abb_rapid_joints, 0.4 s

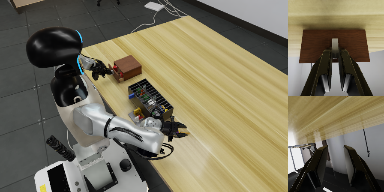R joints -76 -68 130 -29 -68 63 54, 325 -234 120, 81 -33 -48, 47 86 21, 27. L joints -48 100 -118 -15 81 28 -6, 229 317 53, 71 4 -70, -5 100 0, 8. Camera -16 -480 790, 33 56 -76, 86 -51 0
T_ROB_R: MoveAbsJ [-76.1,-67.6,130.4,-28.5,-67.5,62.9,54.4], vmax, fine, tool0;
T_ROB_R: g_MoveTo 27.1;
T_ROB_L: MoveAbsJ [-47.9,99.7,-117.8,-14.5,80.9,27.6,-6.3], vmax, fine, tool0;
T_ROB_L: g_MoveTo 8.0;

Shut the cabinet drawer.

T_ROB_R: g_MoveTo 27.5;
T_ROB_L: MoveAbsJ [-50.8,97.0,-115.8,-10.9,77.6,22.6,-5.8], vmax, fine, tool0;
T_ROB_L: g_MoveTo 0.0;
